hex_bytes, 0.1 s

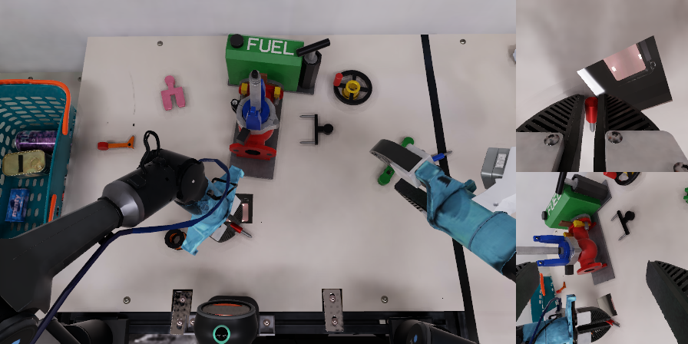R 195 509 153, -44 58 68, 57 77 -29, 93. L -55 694 99, 24 96 -13, 50 -1 87, 11. Camera 709, -1 96 28, 100 1 0

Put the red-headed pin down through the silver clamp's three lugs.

80080080080080080000F7DE7FF78A7FA80280DFFF
